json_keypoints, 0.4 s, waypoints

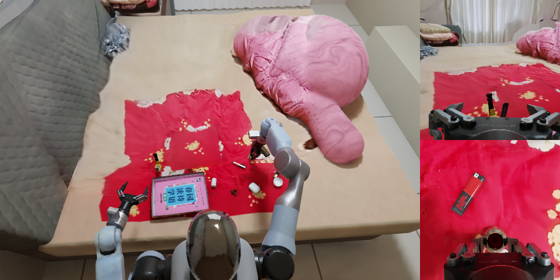R 644 -288 24, 0 18 -98, 100 1 0, 39. L 423 336 206, 93 -24 -28, -25 -97 0, 103. Camera -104 18 1322, 56 -4 -83, -6 -100 0
{"right": {"points": [643.7, -309.1, 142.3, 614.1, -288.0, 24.2, 673.4, -287.5, 24.3]}, "left": {"points": [311.7, 365.5, 239.5, 407.4, 276.6, 205.6, 438.9, 395.9, 206.2]}}

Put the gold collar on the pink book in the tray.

{"right": {"points": [640.6, -302.6, 163.2, 630.5, -281.2, 45.1, 650.5, -281.0, 45.2]}}
